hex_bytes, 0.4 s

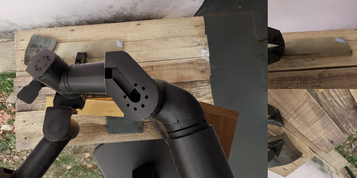R -377 720 145, -50 85 19, -66 -52 55, 32. L -219 731 211, 4 54 84, -2 84 -53, 0. Camera 758, 0 100 8, 100 0 0

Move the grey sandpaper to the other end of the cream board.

8047FD800800800800A7D800800800800800800FFF
